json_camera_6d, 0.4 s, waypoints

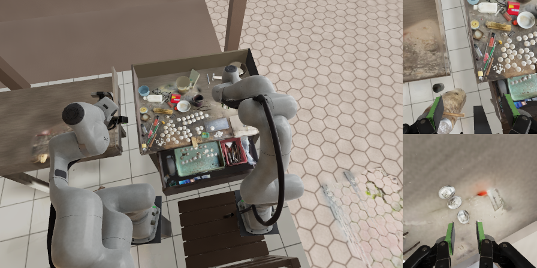R 166 -191 1462, 2 46 89, 92 33 -19, 36. L -397 -55 997, -3 1 100, 100 -7 3, 88. Camera 1238, 0 -47 -88
{"right": {"position": [0.166, -0.191, 1.462], "rotation": [0.380, -0.825, 0.419, 0.925, 0.328, -0.194], "gripper": 0.036}, "left": {"position": [-0.397, -0.055, 0.997], "rotation": [-0.066, -0.998, 0.009, 0.997, -0.066, 0.029], "gripper": 0.088}}

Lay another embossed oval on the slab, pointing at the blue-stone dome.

{"right": {"position": [0.162, -0.191, 1.469], "rotation": [0.378, -0.819, 0.433, 0.926, 0.329, -0.185], "gripper": 0.036}, "left": {"position": [-0.397, -0.055, 0.997], "rotation": [-0.066, -0.998, 0.009, 0.997, -0.066, 0.029], "gripper": 0.088}}
